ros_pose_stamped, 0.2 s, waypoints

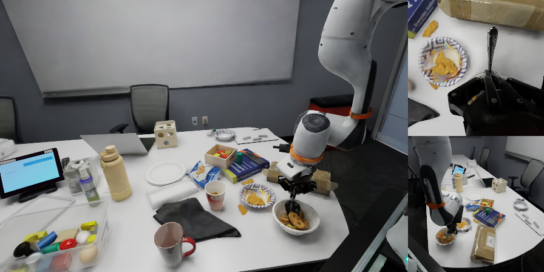R 341 7 84, 19 -17 -97, -80 -59 -6, 7. Camera 18 590 630, 77 -48 -42, -56 -83 -7
pose: {position: {x: 0.3407, y: 0.0072, z: 0.0842}, orientation: {x: 0.883, y: -0.451, z: 0.126, w: 0.031}}
gripper: {position: 0.0065}

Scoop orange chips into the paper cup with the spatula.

pose: {position: {x: 0.3400, y: 0.0073, z: 0.0886}, orientation: {x: 0.887, y: -0.450, z: 0.102, w: 0.027}}
gripper: {position: 0.0003}
